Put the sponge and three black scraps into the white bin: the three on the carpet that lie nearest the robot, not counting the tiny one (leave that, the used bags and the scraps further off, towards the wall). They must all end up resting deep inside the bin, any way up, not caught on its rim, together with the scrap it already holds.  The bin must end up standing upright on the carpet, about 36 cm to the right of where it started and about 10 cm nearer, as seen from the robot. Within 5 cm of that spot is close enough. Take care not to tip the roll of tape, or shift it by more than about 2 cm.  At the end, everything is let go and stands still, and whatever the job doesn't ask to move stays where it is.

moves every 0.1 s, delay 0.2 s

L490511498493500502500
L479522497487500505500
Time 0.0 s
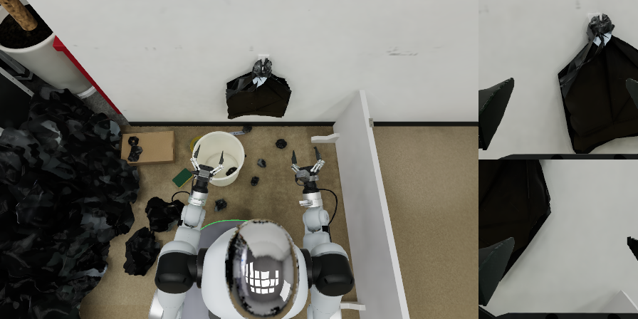C571 R565772357488482598579439498100e570775195 L470768360526466591596519480100e431774201

L473525495485501507500e460479488
L473524495485501506500e460478491
L475524494485501507500
L475524494485502507500
L474523494485502506500
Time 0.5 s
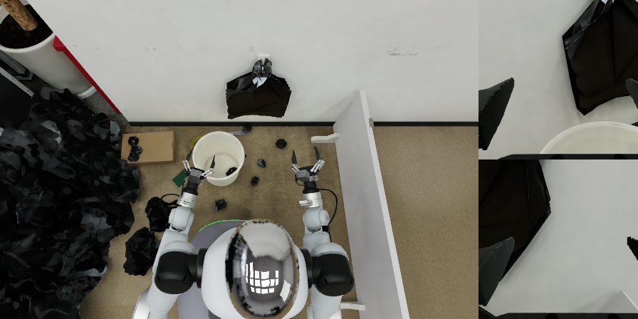C571 R565772357488482598579439498100e570775195 L459782359529493596594522474100e419767198

L473523495485501506500
L474524495484502506500
L474524495485502507500
L473523496485502507500
L474524495485502506500
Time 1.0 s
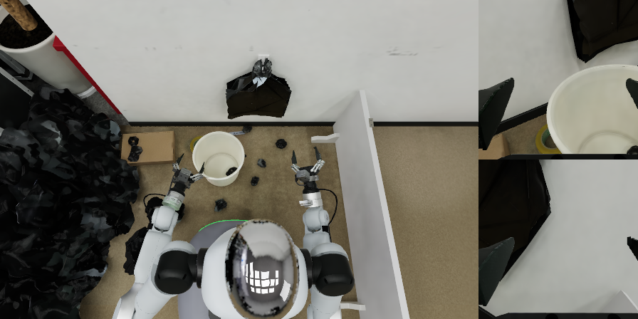C571 R565772357488482598579439498100e570775195 L446796356531524592590523464100e406759198

L473524496485502506500
L473526496484502506500
L474527497485503506500
L475526499486503506500
L476530499485502505500
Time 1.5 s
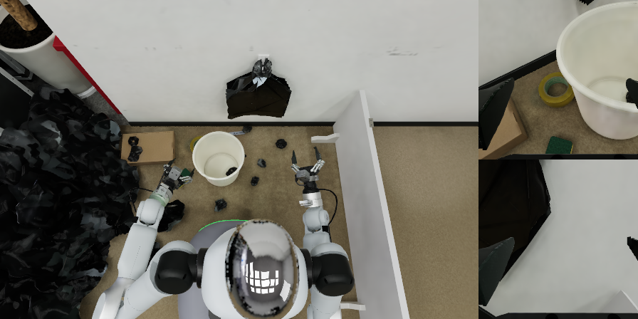C571 R565772357488482598579439498100e570775195 L434810353531551580586521453100e394752204

L479531499485502505500
L481532500486502505500
L483533500486501505500
L485534501487501505500
L488534501487502505500e487496534
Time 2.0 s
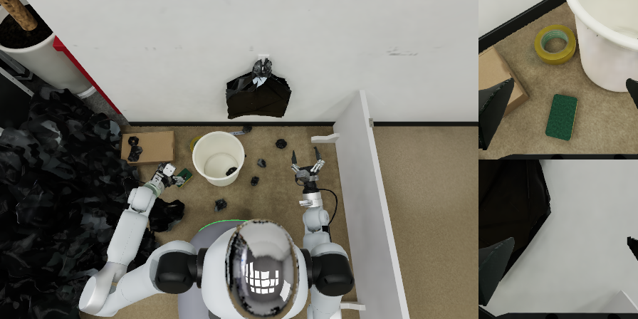C571 R565772357488482598579439498100e570775195 L423826352528573563583515446100e386749217

L489536502487501504500e489497536
L490536502488501504500
L493537502489501504500
L495537503489500505500
L498537504489500504500
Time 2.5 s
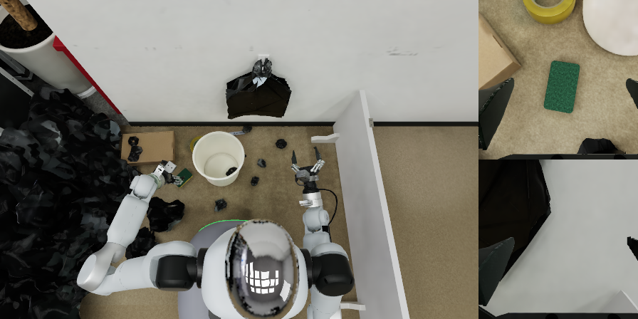C571 R565772357488482598579439498100e570775195 L418844351523587545580509441100e382749233

L499536505490500504500e506509535
L497536505490499504500e500498541
L497537504490500504500
L495534503491501505500
L495529503492500505500e502491540
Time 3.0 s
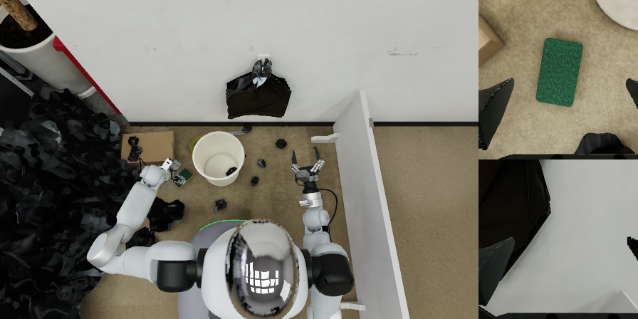C571 R565772357488482598579439498100e570775195 L418863352517595528580504440100e385752250

L496524502493500504500e503493534
L495513502496500503500
L497511502497500502500
L498511501497500501500
L499512501497500501500
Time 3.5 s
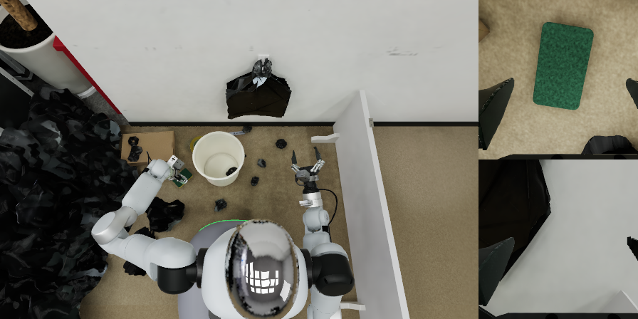C571 R565772357488482598579439498100e570775195 L416873353512598519580502440100e386750265

L498510501497500502500
L499508501
L498507501498500501500
L498508501498500501500
L499508501498500501500
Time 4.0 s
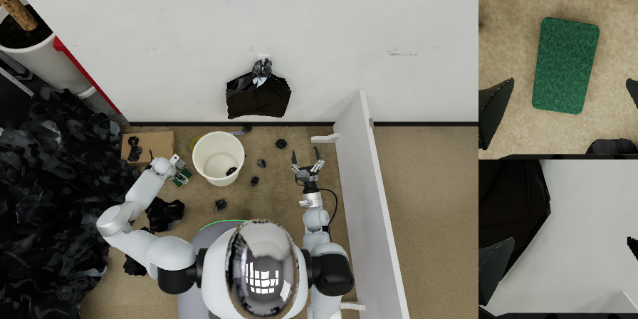C571 R565772357488482598579439498100e570775195 L416878352510598514580501440100e388750270

L499505501
L499502500e499494508
Le498493506
L497500501
hold
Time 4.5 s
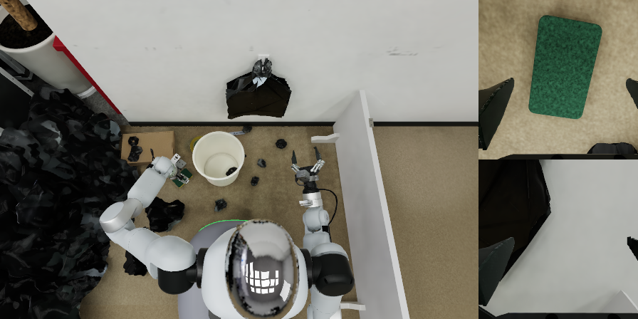C571 R565772357488482598579439498100e570775195 L417880352510599512580500440100e390750273

hold
hold
hold
hold
hold
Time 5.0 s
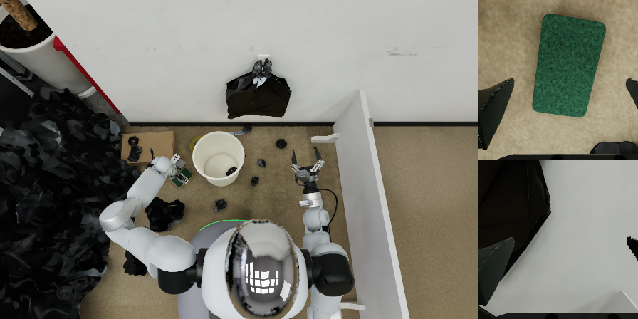C571 R565772357488482598579439498100e570775195 L416880353509599513580500440100e390750274

L499513499499506501494
L498526499498512502494
L497527497498510502488
L496521499498506502490
L496514500499503501493
L499511501
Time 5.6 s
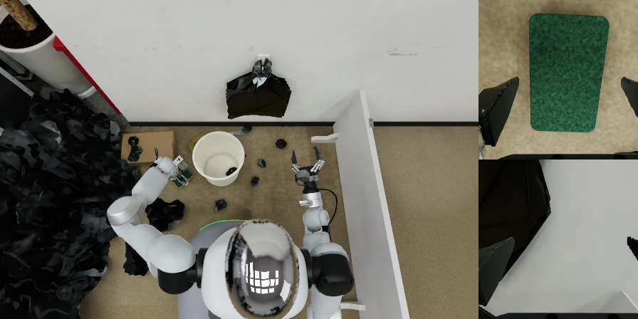C571 R565772357488482598579439498100e570775195 L415889352509599509571500430088e394752278

L499506499500500500488
L499502499500500500494
L500500499500500500488e499497503
L500501499500500500488
L499500500500500501488
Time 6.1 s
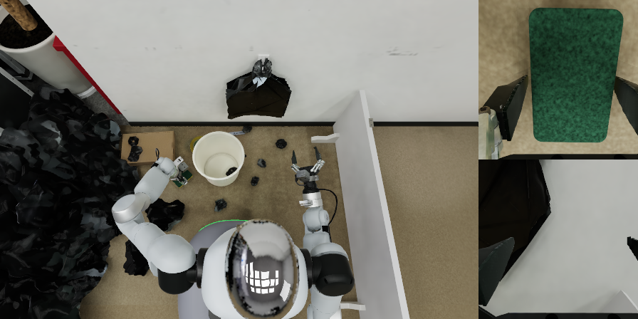C571 R565772357488482598579439498100e570775195 L416892352509599509571500430077e397753280

L500500500500500501488
L501500500500500500488
L500500499500500500488
L500500499500500500488
L500500500500500500488
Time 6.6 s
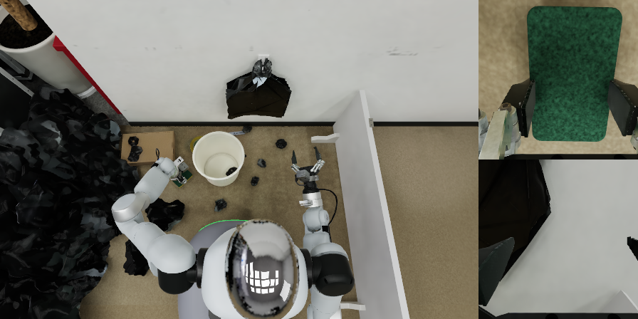C571 R565772357488482598579439498100e570775195 L415891353509599510571501429056e397753281

L500500500499500500488
L500500500500500500494
L499500500500500500494
L499482498500500500494
L498464497500500500504
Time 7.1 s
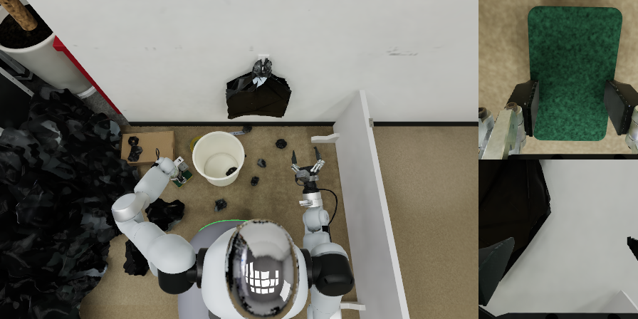C571 R565772357488482598579439498100e570775195 L415891353509599510571501429054e394751280

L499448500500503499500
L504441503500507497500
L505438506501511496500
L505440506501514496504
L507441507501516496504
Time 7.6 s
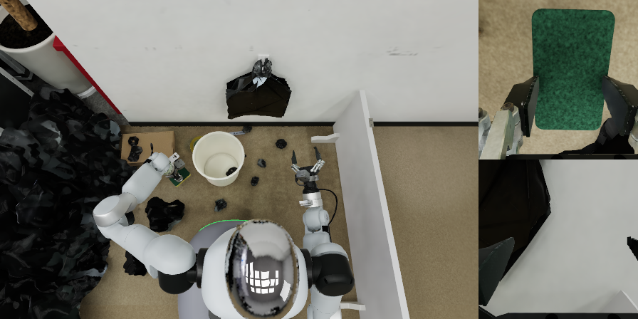C571 R565772357488482598579439498100e570775195 L414868351512599507565498424052e384739276

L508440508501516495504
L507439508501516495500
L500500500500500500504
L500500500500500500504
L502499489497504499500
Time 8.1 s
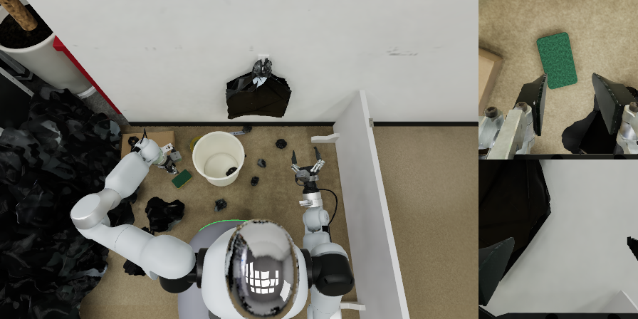C571 R565772357488482598579439498100e570775195 L416845356519598507549497413043e378726275

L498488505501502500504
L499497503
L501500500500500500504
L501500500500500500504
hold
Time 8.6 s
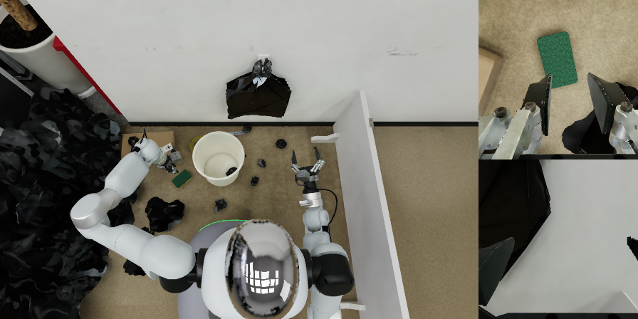C571 R565772357488482598579439498100e570775195 L417845352520598503546494412035e378726275

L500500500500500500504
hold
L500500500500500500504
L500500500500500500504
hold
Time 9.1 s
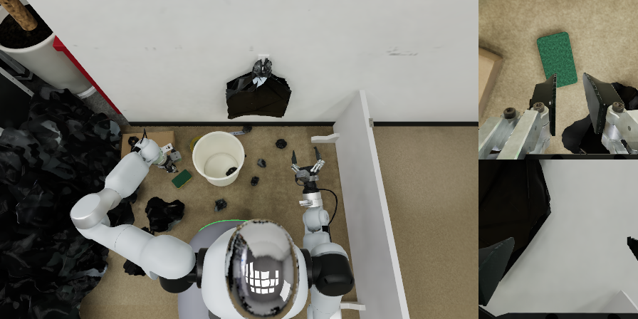C571 R565772357488482598579439498100e570775195 L417845352520598503546494411026e378726275

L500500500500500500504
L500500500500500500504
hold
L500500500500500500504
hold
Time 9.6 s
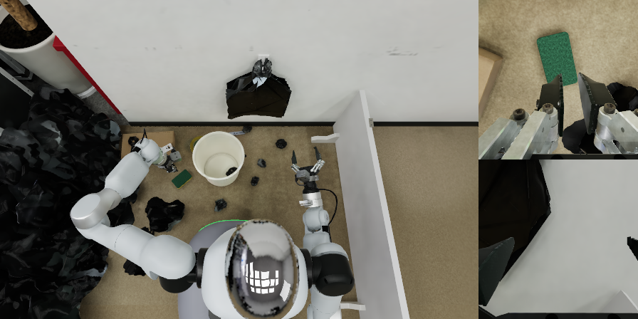C571 R565772357488482598579439498100e570775195 L417845352520598503546494411017e378726275

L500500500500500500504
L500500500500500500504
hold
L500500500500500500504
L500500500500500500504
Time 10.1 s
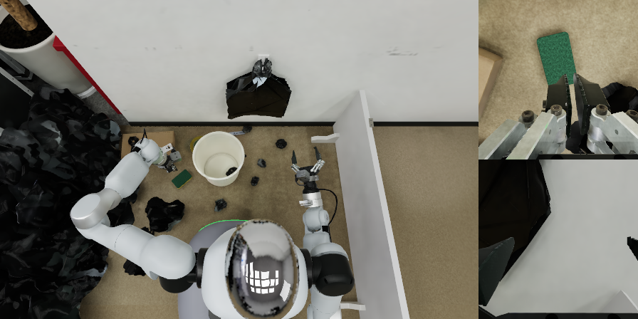C571 R565772357488482598579439498100e570775195 L417845352520598503546494411009e378726275

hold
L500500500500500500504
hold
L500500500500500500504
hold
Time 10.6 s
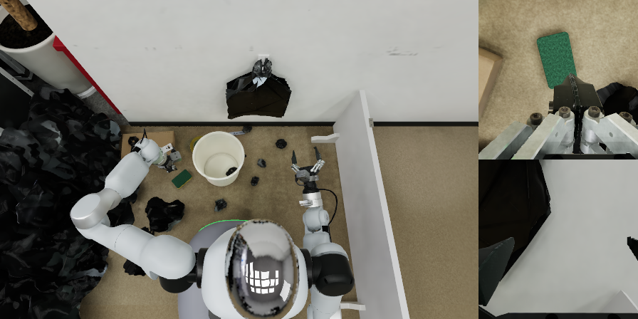C571 R565772357488482598579439498100e570775195 L417845352520598503546494411000e378726275

hold
L498512499500499500540
L496525498501498500540
L495533496500496501540
L495533495499495502540
L497532497499494502540
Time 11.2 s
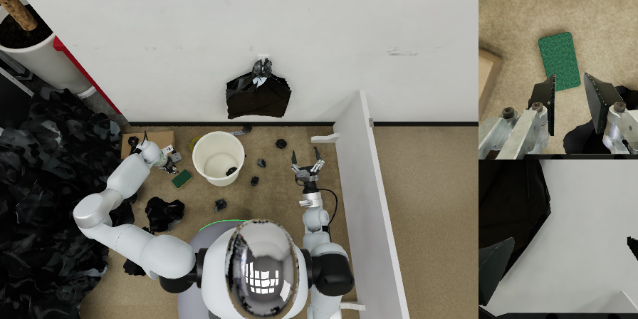C571 R565772357488482598579439498100e570775195 L416852352519598505548495413041e379729276

L497532497499494503534
L497533497499493503526
L498533497499493503515
L497530497499493504510
L497525497499494503505
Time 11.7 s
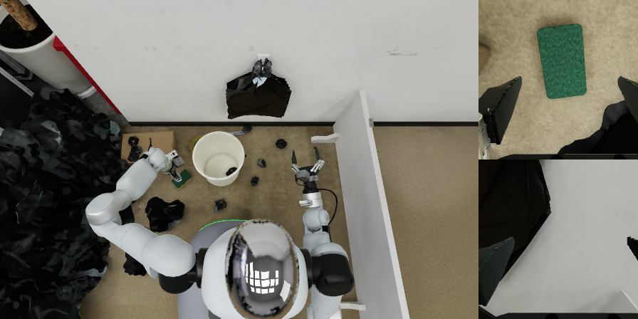C571 R565772357488482598579439498100e570775195 L415868352514599506557497418094e384737278

L498520498499495502500
L497512499500497502500
L498510499500498501500e503500506
L499510499500497501500e504500507
L497510499500498502500
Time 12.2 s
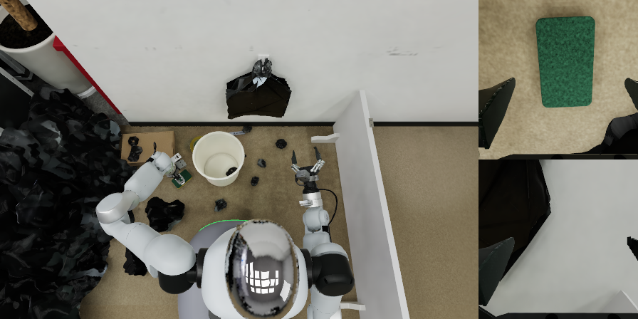C571 R565772357488482598579439498100e570775195 L415877351510599506564498423098e388743280

L498508500499498502500
L498508499
L499508499500498501500
L498509499
L499507498500498501500
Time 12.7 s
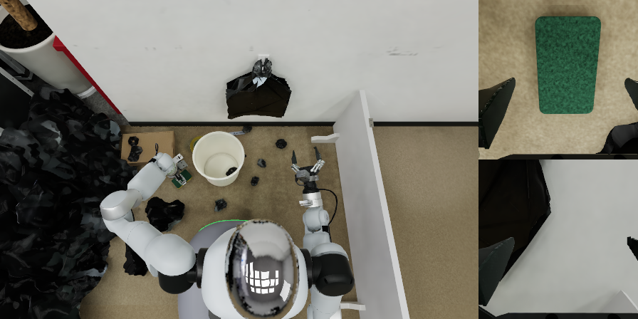C571 R565772357488482598579439498100e570775195 L415881351507600506566500425098e390744282

L498503500e501497505
Le500495505
L497500501
L498500501
hold
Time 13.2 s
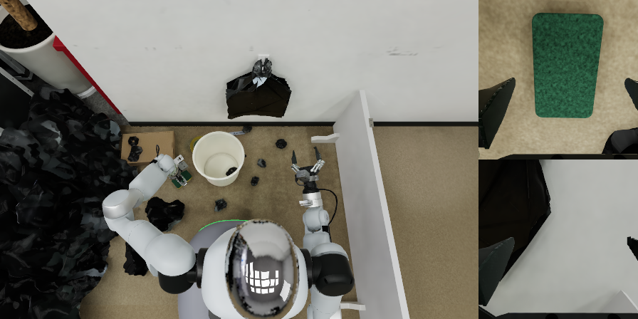C571 R565772357488482598579439498100e570775195 L415883351506600506567500426098e391745283

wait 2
L499510499499500500494
L499520499499500501494
L499521498499500501488
L499517497499500501491
L498512498499500501494
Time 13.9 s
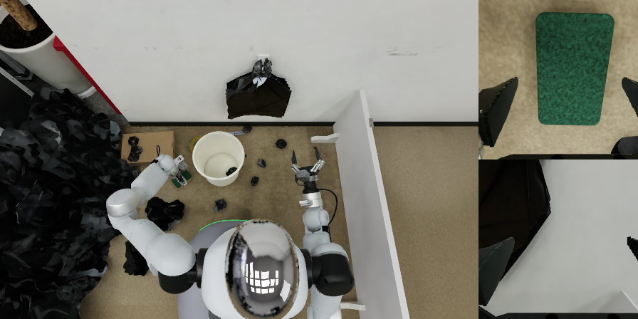C571 R565772357488482598579439498100e570775195 L415888351506600506567500426091e394747284

L499509499
L501505499499500500488
L500502498500500500494
L500501499500500500488
L501501499500500499488e500497503
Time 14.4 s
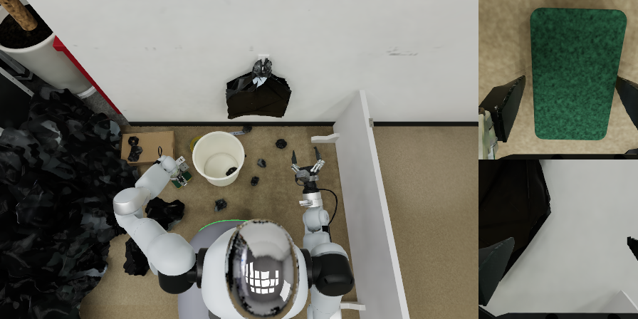C571 R565772357488482598579439498100e570775195 L414891351505600505567501426077e397749286

L501500499500500499488
L499500500500501501488
L500500501500500500488
L501500500500500500488
L501500500500500500488
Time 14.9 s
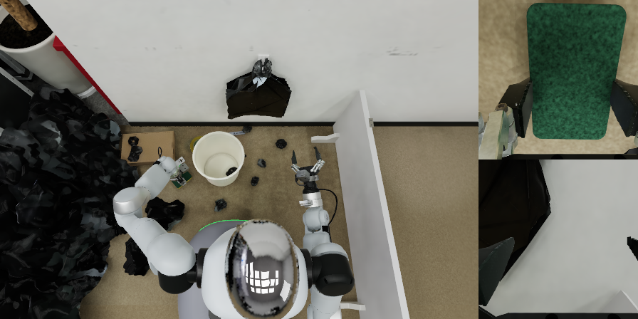C571 R565772357488482598579439498100e570775195 L414892350505600505567500426059e397749286

L501500500500500500488
L501500500500500500488
L500500500500500500494
L500500500500500500494
L499481499500500500494
